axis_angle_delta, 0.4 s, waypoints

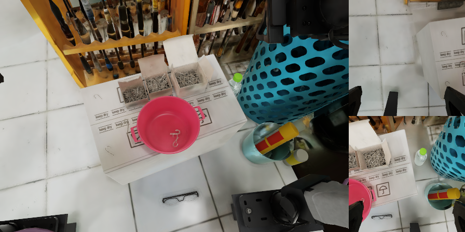R 278 -258 310, 49 -2 -87, -1 -100 1, 90. L 253 290 247, 35 -2 -94, 10 -99 6, 84. Camera 25 -19 539, 42 -10 -90, -11 -99 6

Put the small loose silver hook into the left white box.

left position: -1.3 -4.3 -3.8; rotation: -0.18 0.17 0.97 15.2; gripper: 6.9
